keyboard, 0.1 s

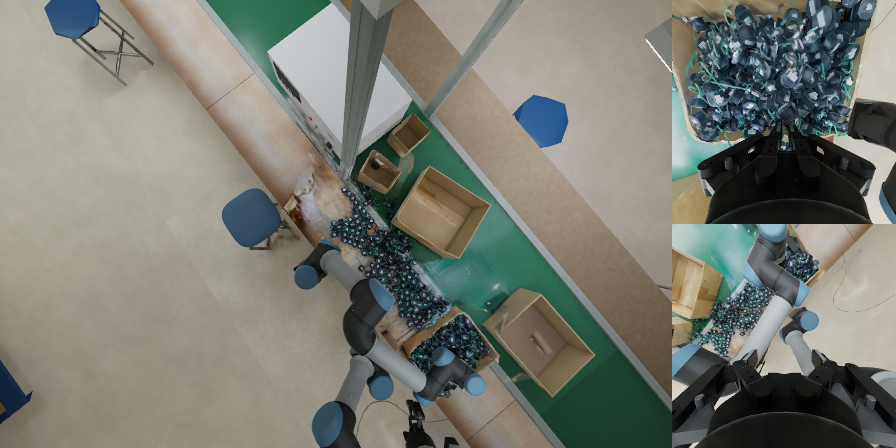R 218 830 -537, 0 100 0, -11 0 -99, 85. L 514 1301 -539, 0 100 0, -80 0 -60, 10. Camera 1510, 0 100 5, 100 0 0

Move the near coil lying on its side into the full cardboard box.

L> f1 x10
